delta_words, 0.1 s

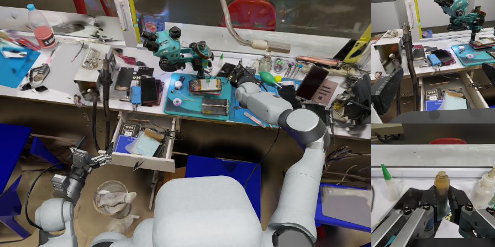R 277 1037 924, 10 43 90, 99 1 -11, 18. L -313 894 439, 24 24 94, 97 -1 -24, 100. Camera 1127, 0 87 49, 100 0 0

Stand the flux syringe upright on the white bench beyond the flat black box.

R right 18 down 13 away 31 tipaway 1 cw 1 close 18
